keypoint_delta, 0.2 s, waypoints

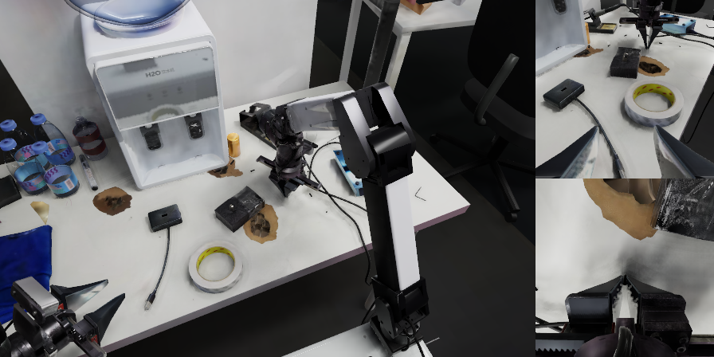R 46 694 563, 1 100 -1, -82 1 57, 4. L -260 561 247, 54 32 78, 82 -1 -57, 39. Camera 706, 0 75 66, 100 0 0

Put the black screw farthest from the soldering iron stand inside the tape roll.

R498481497497501503504500498 L500500500504500498496500503
